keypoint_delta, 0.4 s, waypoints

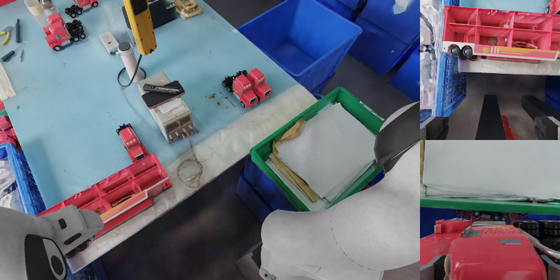R 648 765 289, 1 100 -1, 76 0 65, 68. L -333 638 51, 0 100 0, 80 0 60, 78. Camera 950, 0 88 48, 100 0 0

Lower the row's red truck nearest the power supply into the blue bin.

R519500489500501509495501494
